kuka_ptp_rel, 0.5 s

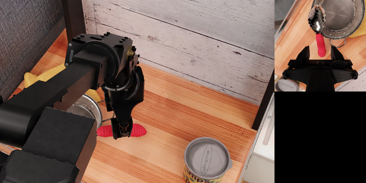R joints 10 9 27 3 53 59, 285 51 64, -4 0 -100, 78 62 -3, 46. Camera -8 -122 620, 52 25 -82, 43 -90 0

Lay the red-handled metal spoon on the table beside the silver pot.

PTP_REL {A1 -0.01, A2 0.10, A3 -0.28, A4 -0.01, A5 0.26, A6 0.01}
GRIP(46.5)
